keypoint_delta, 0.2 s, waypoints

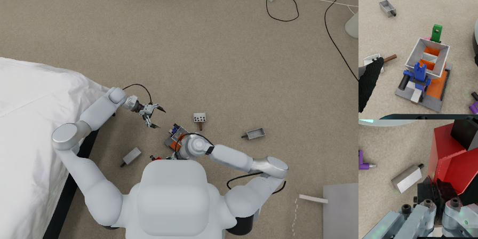R -92 1196 170, -62 76 -18, -70 -64 -31, 3. L -89 1167 419, 83 49 -28, -31 -1 -95, 101. Camera 1495, 0 94 34, 100 0 0

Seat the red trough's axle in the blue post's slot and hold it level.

R514502517512510518518519516 L500500500498501496501500504
